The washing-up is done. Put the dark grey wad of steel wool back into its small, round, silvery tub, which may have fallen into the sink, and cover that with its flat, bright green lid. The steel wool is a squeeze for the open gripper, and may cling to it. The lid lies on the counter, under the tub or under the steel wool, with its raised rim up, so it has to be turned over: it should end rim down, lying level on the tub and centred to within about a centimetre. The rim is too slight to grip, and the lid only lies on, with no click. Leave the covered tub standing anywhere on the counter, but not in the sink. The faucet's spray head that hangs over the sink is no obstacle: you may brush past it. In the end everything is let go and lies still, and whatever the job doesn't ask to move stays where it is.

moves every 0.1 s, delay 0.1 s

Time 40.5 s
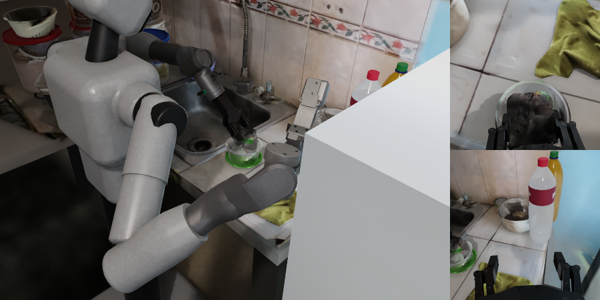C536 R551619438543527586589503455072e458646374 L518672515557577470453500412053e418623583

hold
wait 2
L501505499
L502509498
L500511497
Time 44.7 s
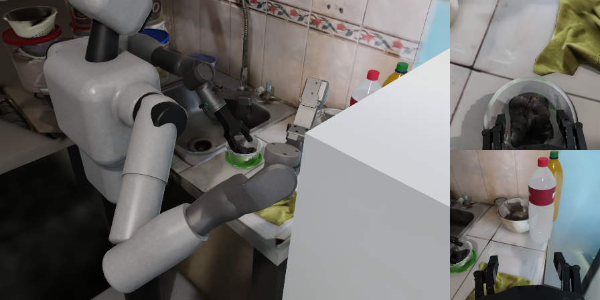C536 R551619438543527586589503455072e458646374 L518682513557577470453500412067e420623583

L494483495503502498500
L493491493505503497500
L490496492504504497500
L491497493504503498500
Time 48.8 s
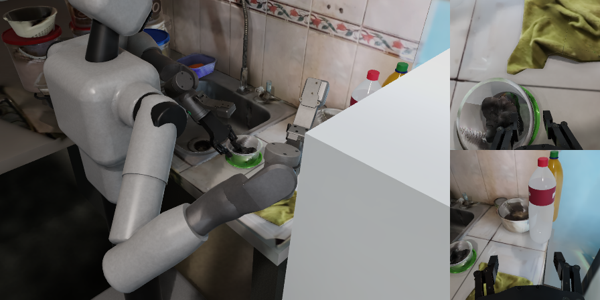C536 R551619438543527586589503455072e458646374 L509681504562575475443521421033e422619583

L501504499
L501503500
L501503500
L502503499
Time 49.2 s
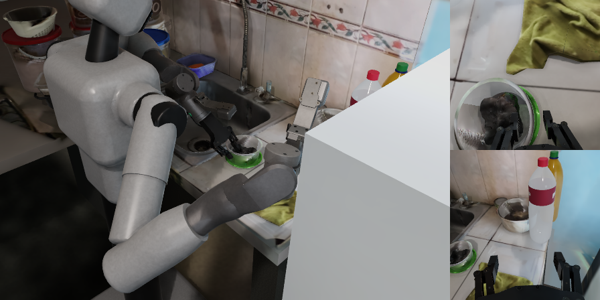C536 R551619438543527586589503455072e458646374 L509682504562575475443521421033e423619582

L502504499
L502504499
L501504499
L501504499
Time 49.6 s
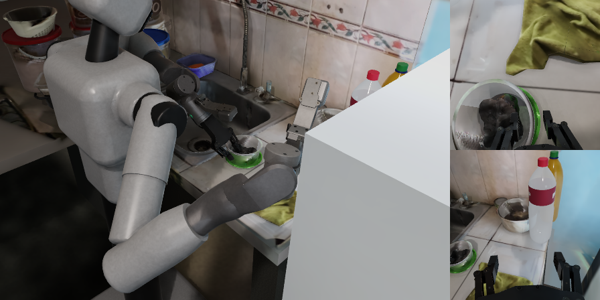C536 R551619438543527586589503455072e458646374 L510683503562575475443521421033e423620582

L502504500
L502503500
L501503499
L501502499
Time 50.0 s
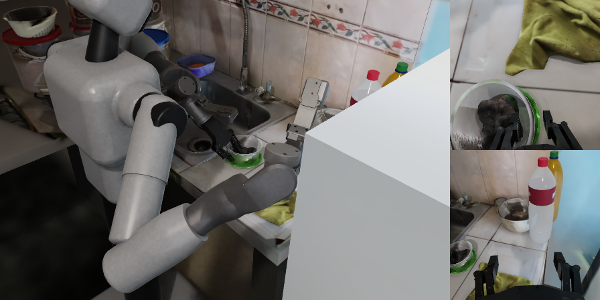C536 R551619438543527586589503455072e458646374 L511685503562575475443521421033e424620582

hold
hold
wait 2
L500500500500500500467
L500500500500500500467
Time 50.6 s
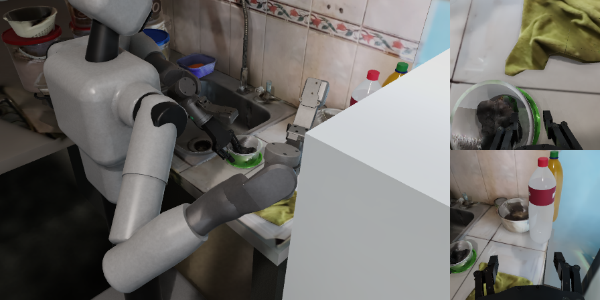C536 R551619438543527586589503455072e458646374 L511685503562575475443521421026e424621581

L500500500500500500481
L500500500500500500495
L500500500500500500495
L500500500500500500495
L500494500
L500488500
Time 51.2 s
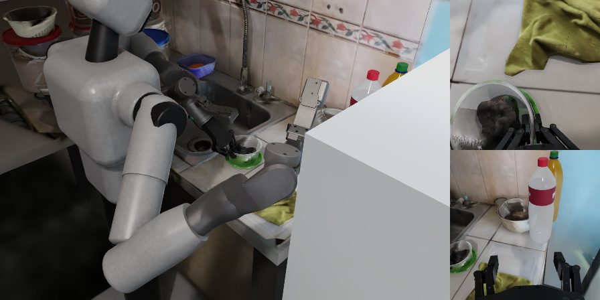C536 R551619438543527586589503455072e458646374 L511685503561575475443521421006e424620582

L504479504
L508474508500501500495
L511481511
L513491514
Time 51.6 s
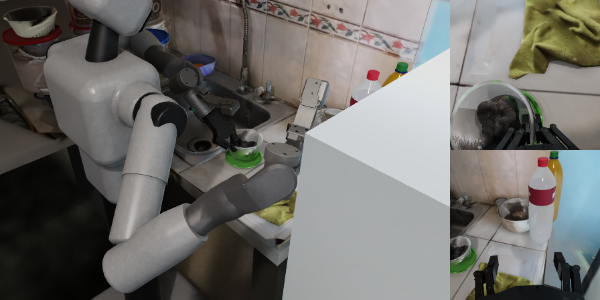C536 R551619438543527586589503455072e458646374 L512678504560575474441520422006e424617582

L511498514
L511498514500500499495
L511498514
L510498514
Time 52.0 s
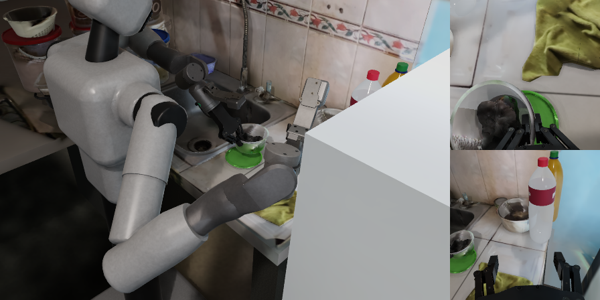C536 R551619438543527586589503455072e458646374 L516677508561575473441520422006e423615583

L511498514501500500495
L508499510
L508499510
L509499510500501500495
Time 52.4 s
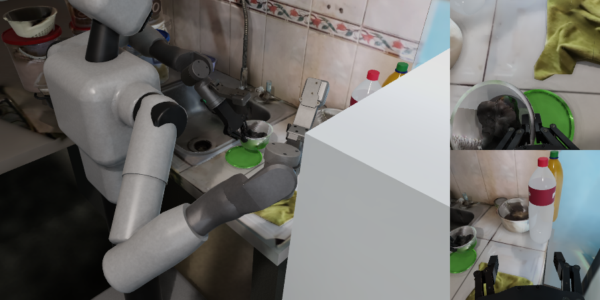C536 R551619438543527586589503455072e458646374 L520676512561575474441521422006e423613583

L511498512
L511499513
L510499512
L511499512500501500495
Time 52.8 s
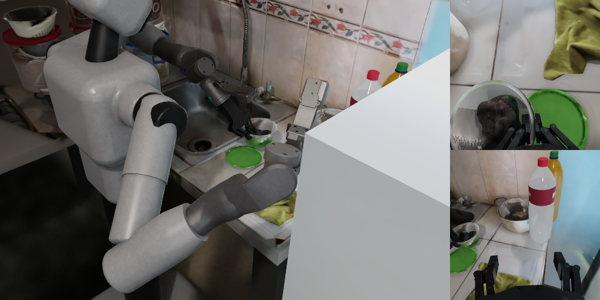C536 R551619438543527586589503455072e458646374 L524676517560575473440520423006e423611583

L511499512
L510499511
L509499510
L510499510500501499495
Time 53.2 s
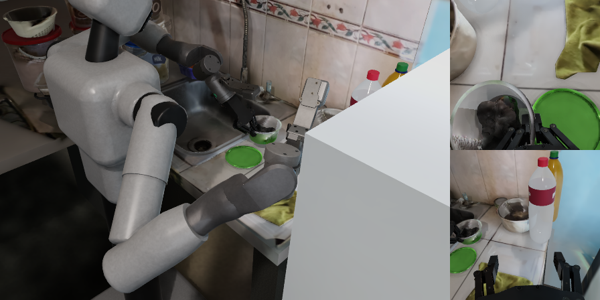C536 R551619438543527586589503455072e458646374 L528676521560575472439520423006e424610583

L511500512
L510500512
L510500511
L510499510501501500495
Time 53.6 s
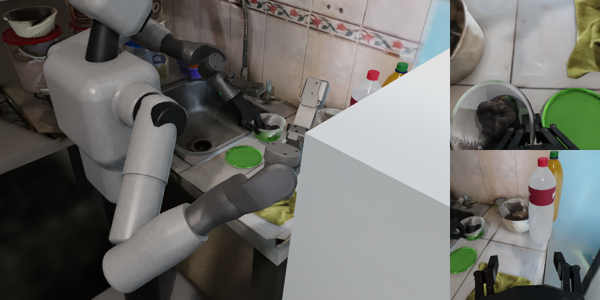C536 R551619438543527586589503455072e458646374 L531677525560575471438520424006e425609582

L508499509
L508499509
L507500508
L504499505
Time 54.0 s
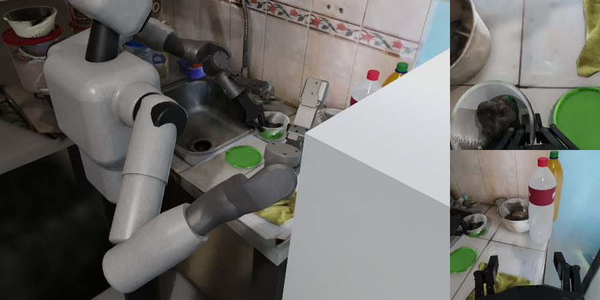C536 R551619438543527586589503455072e458646374 L535677528559575471437521425006e426608581

L503501503
L503503503
L503505503
L503505503
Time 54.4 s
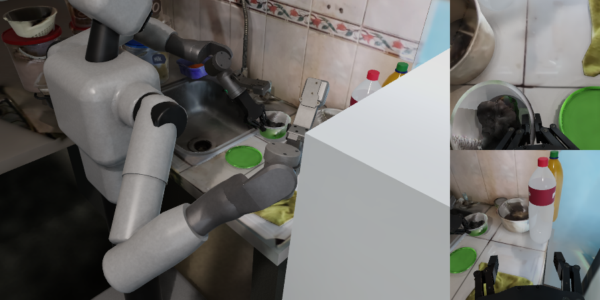C536 R551619438543527586589503455072e458646374 L536678530560575471438521425006e426608581

L503504502
L502504502
L502504502
L502503502
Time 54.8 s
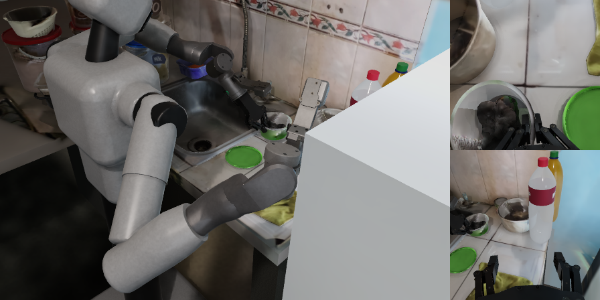C536 R551619438543527586589503455072e458646374 L537679530560575471438521425006e427609581

L502502502
L502502502
L501503502
L501503501
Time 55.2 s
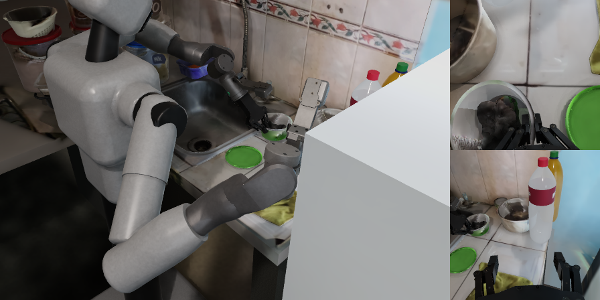C536 R551619438543527586589503455072e458646374 L538680531560575471438521425006e428609580

L501503501
L502502501
L502502502
L502502502
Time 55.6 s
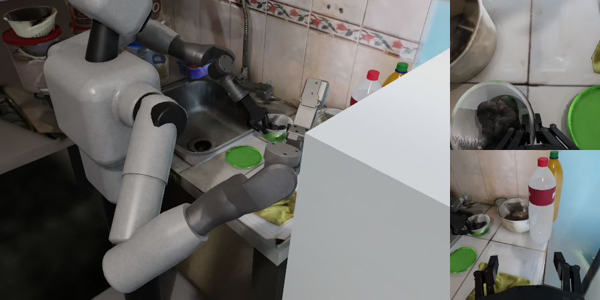C536 R551619438543527586589503455072e458646374 L538682532560575471438521425006e428610580

L502503502
L501503501
hold
hold
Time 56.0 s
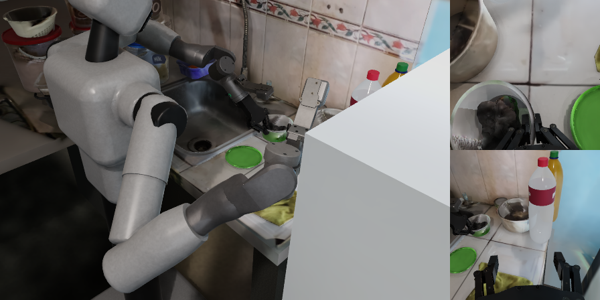C536 R551619438543527586589503455072e458646374 L539683532560575471438521425006e428610580

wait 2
L501501500
L501502500
L500503500
L500503500
L500504500
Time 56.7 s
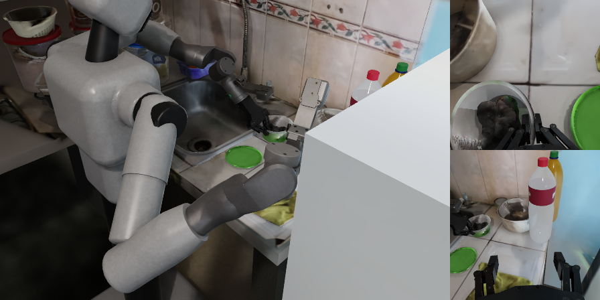C536 R551619438543527586589503455072e458646374 L539683532560575471437521425006e429611580

L500504500
L500504500
L500503500
L500503501
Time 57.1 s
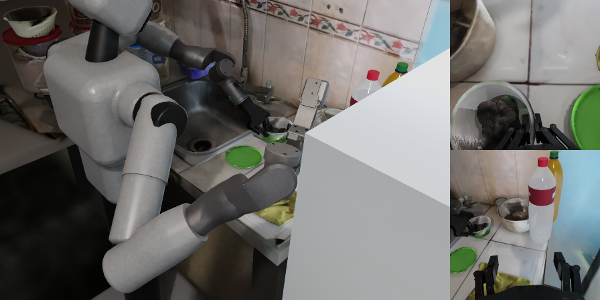C536 R551619438543527586589503455072e458646374 L539685532560575471437521425006e429611580

L500503501
L500504500
L500504500
L500502500
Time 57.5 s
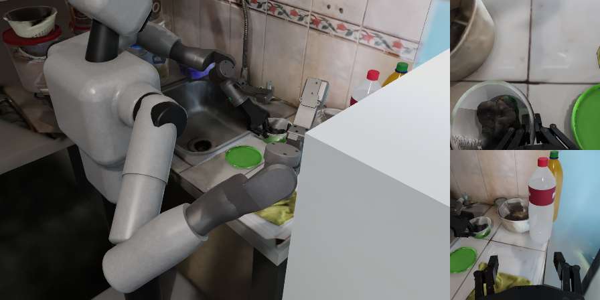C536 R551619438543527586589503455072e458646374 L539686532560575471438521425006e429612580

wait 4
L500500500
hold
hold
L500499500
L499498500
L499498500
hold
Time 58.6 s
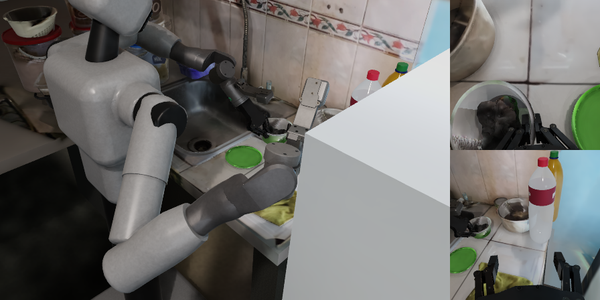C536 R551619438543527586589503455072e458646374 L539686532560575472438521425006e429612580

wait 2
L500499501500500500535
L500499501500500500535
L501499501500500499526
L501499501500500499507
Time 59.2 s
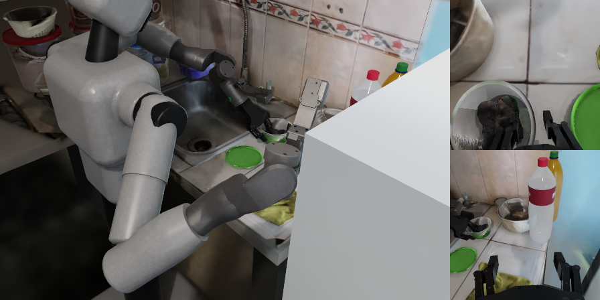C536 R551619438543527586589503455072e458646374 L539686532559575471437521425036e429612580

hold
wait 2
L500494499
L500489500
L499481498500500501500
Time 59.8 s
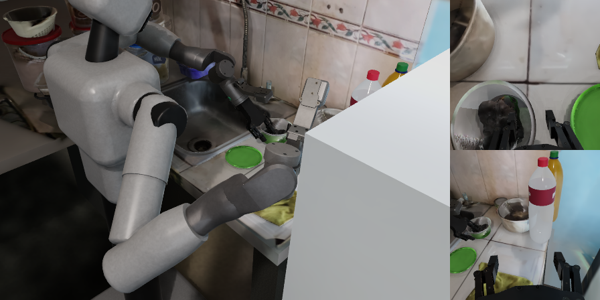C536 R551619438543527586589503455072e458646374 L539685532560575471437521425039e429611580

L498476495500501503500
L495473486500503506500
L492474479501503508500
L497483485501502504500
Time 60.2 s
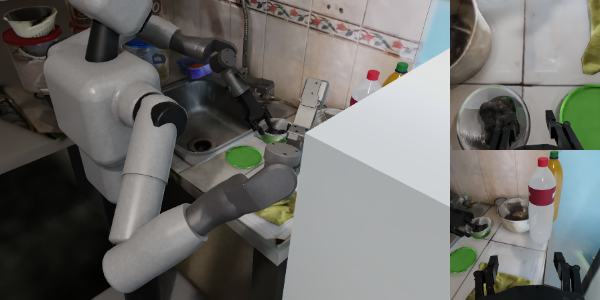C536 R551619438543527586589503455072e458646374 L536676529553579470435516426039e429606579

L501493494
hold
hold
L497512485501502505500e511508493
L488537451502506514500e532529478
